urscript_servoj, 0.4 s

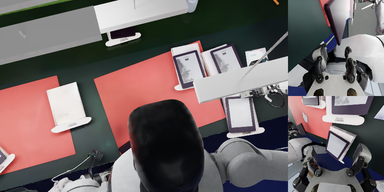R joints -134 -23 131 -91 13 -27 77, 252 -464 110, 15 55 -82, 16 -84 -53, 120. L joints 106 -33 -43 -95 7 -43 -15, 77 128 5, 10 -94 -32, -18 -33 93, 54. Camera 41 49 1586, 20 -5 -98, -26 -97 0
servoj([-2.3311, -0.4070, 2.2891, -1.5922, 0.2191, -0.4646, 1.3502]) # right
rq_move(0) # right
servoj([1.8536, -0.5785, -0.7579, -1.6589, 0.1194, -0.7546, -0.2668]) # left
rq_move(141) # left

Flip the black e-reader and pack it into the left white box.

rq_move(1) # right
servoj([1.8184, -0.6865, -0.7291, -1.7005, 0.1577, -0.6269, -0.2975]) # left
rq_move(149) # left
